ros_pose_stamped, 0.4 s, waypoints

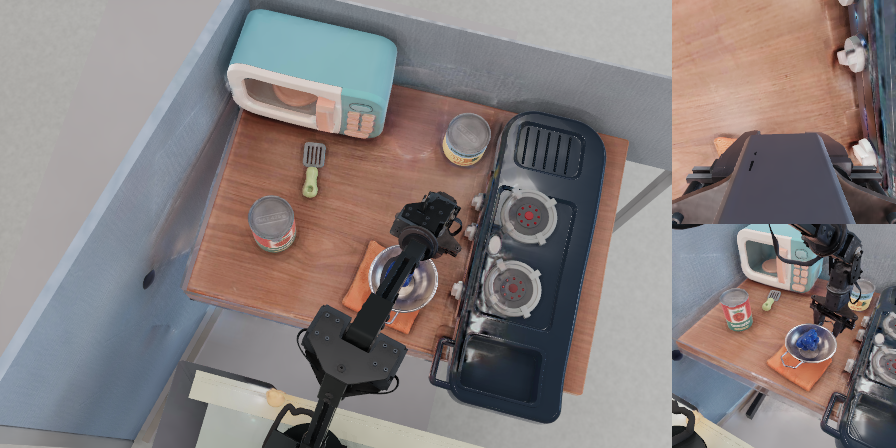R 335 -71 59, -1 1 -100, -24 -97 -1, 36. Camera 7 -35 1281, 25 7 -96, 28 -96 0
pose: {position: {x: 0.3349, y: -0.0709, z: 0.0592}, orientation: {x: -0.993, y: 0.122, z: 0.007, w: 0.005}}
gripper: {position: 0.0357}

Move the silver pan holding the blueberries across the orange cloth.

pose: {position: {x: 0.3811, y: -0.0418, z: 0.0591}, orientation: {x: -0.975, y: 0.220, z: 0.013, w: 0.003}}
gripper: {position: 0.0000}
